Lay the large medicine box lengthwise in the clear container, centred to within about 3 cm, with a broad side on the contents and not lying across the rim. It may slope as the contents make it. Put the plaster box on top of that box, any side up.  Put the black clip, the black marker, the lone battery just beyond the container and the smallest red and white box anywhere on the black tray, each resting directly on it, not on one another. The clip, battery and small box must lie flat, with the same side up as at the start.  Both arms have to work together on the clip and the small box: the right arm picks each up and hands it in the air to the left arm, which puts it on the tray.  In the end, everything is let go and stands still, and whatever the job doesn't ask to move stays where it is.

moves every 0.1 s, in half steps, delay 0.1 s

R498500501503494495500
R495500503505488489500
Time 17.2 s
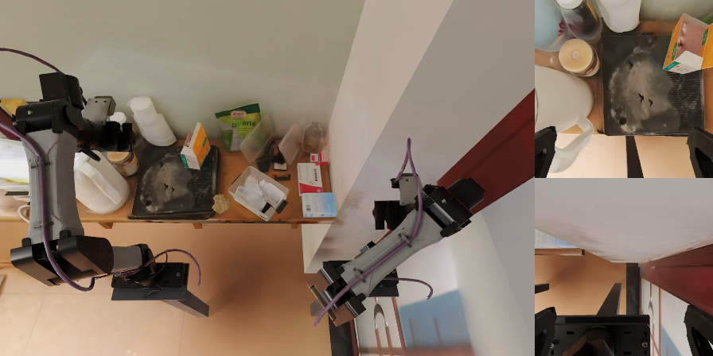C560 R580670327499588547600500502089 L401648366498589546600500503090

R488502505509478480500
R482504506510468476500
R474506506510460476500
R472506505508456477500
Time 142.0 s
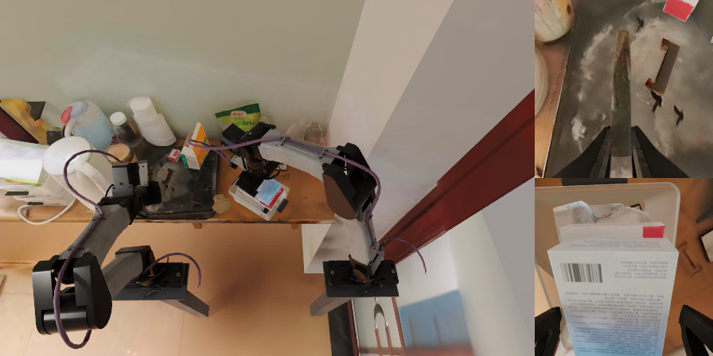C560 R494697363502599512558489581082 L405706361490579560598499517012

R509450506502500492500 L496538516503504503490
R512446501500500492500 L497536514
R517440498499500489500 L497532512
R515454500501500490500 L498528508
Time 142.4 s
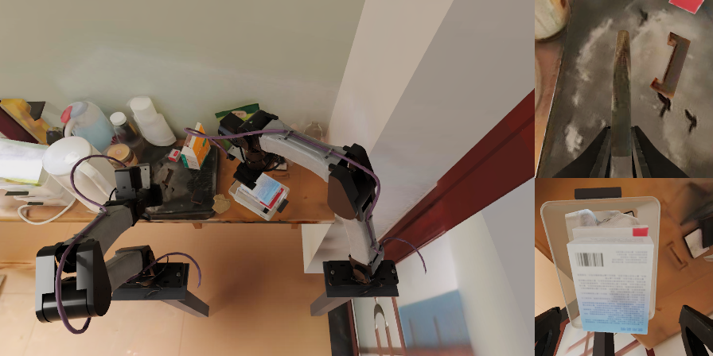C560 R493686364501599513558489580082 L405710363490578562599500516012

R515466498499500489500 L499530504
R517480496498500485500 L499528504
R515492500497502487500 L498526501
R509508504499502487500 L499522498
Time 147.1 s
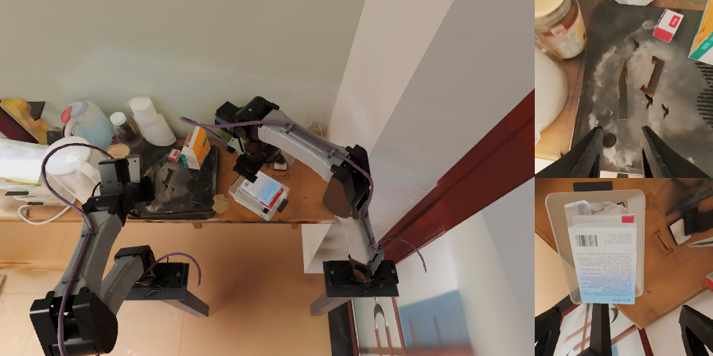C560 R494677364505599514558486580082 L406691359490576564599500516026

hold
L499504498
L499504498
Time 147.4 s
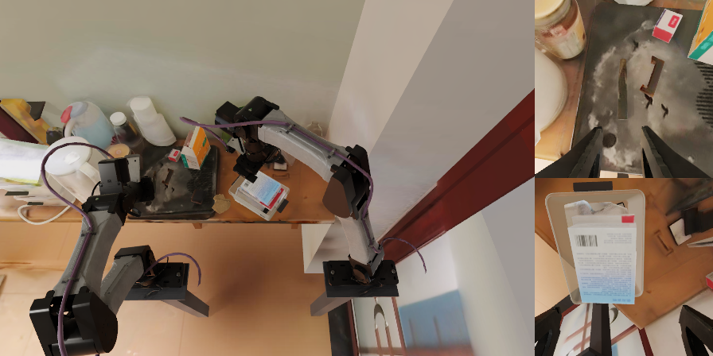C560 R494677364505599514558486580082 L406691359490577564599500515026

done
